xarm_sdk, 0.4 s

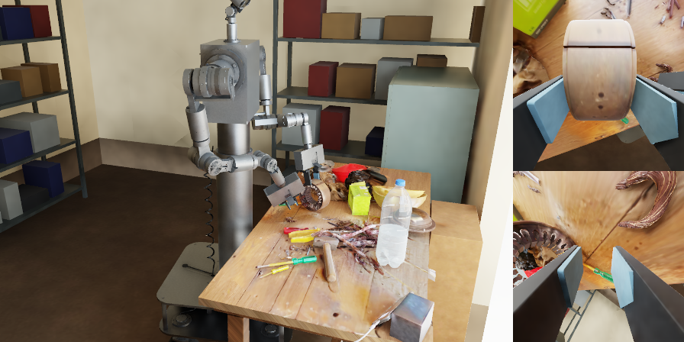R 265 2 62, 26 53 -80, -84 -29 -47, 29. L 344 105 135, 18 -12 -98, -56 -83 0, 55. Base. Camera 421 -1823 879, -16 93 -34, 99 17 0
right.set_servo_cartesian([265.1, 2.1, 61.8, -150.0, 21.6, -58.9])
right.set_gripper_position(306)
left.set_servo_cartesian([344.1, 104.6, 134.7, -179.8, -12.1, -34.3])
left.set_gripper_position(566)
base.move(0.0, 0.0, 0.0)

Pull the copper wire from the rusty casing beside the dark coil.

right.set_servo_cartesian([280.8, 58.5, 71.0, -165.1, 33.8, -96.3])
right.set_gripper_position(384)
left.set_servo_cartesian([344.1, 104.4, 134.8, -179.8, -12.2, -34.4])
left.set_gripper_position(142)
base.move(0.0, -0.1, 0.0)
